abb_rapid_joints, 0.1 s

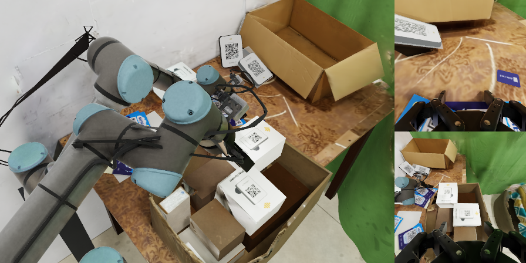R joints -71 -55 -111 -77 83 -164, 379 -269 431, 47 2 -88, 2 -100 -1, 88. L joints -86 -137 -91 -10 81 -165, 806 96 4, 53 -13 -84, -24 -97 0, 88. Camera -18 -615 1126, 41 50 -76, 77 -63 0
T_ROB_R: MoveAbsJ [-71.4,-54.5,-111.0,-77.4,82.8,-164.3], vmax, fine, tool0;
T_ROB_R: g_MoveTo 87.5;
T_ROB_L: MoveAbsJ [-86.1,-137.1,-91.1,-10.1,80.8,-165.2], vmax, fine, tool0;
T_ROB_L: g_MoveTo 87.6;

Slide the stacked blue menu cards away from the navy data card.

T_ROB_R: g_MoveTo 87.6;
T_ROB_L: MoveAbsJ [-87.0,-135.0,-89.2,-16.8,80.6,-163.0], vmax, fine, tool0;
T_ROB_L: g_MoveTo 64.2;
